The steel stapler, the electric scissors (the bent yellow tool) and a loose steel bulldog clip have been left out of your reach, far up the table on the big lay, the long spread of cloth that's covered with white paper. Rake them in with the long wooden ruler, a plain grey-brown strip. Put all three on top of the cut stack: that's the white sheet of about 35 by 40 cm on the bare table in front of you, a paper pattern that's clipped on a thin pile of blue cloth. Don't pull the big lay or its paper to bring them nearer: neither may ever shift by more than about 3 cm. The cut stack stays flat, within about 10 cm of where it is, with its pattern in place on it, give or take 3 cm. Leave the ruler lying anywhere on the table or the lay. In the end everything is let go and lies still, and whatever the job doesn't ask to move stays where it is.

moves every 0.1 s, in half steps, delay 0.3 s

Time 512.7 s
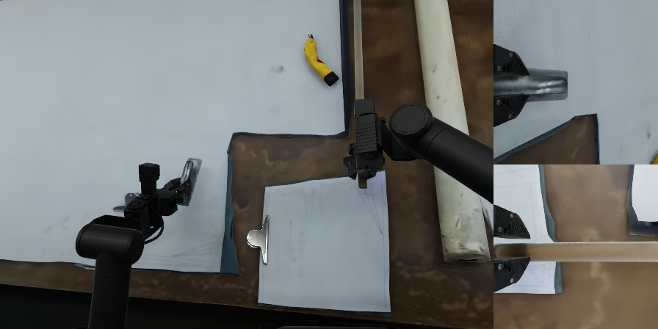C562 R530729345502600507599499489024e574639281 L403725348518572567597500474022e383680228

L617496418500530500490
L619496418500530500490
L621496418500530500490
L619498418500530500490
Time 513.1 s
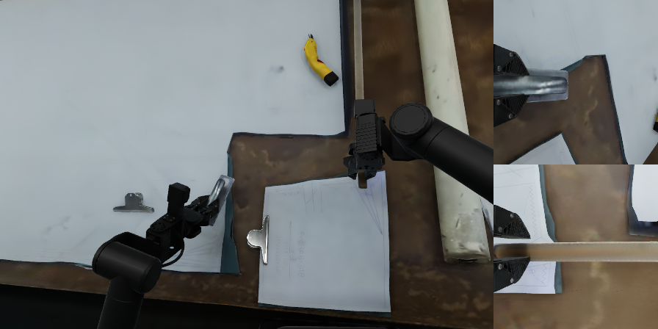C562 R530729345502600507599499489024e574639281 L426725331531572562589500455022e383680218

L619498418502530500490
L619496416502530500490
L621496416500530498490
L619496418500528498490
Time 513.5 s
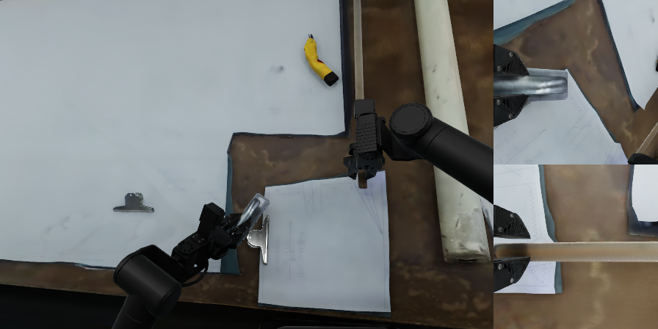C562 R530729345502600507599499489024e574639281 L449725315543572554579500438022e383679214

L618496422502528498490
L592522440502522498490e496500529
L563550459502516498490e489490522
L523568480500508502490
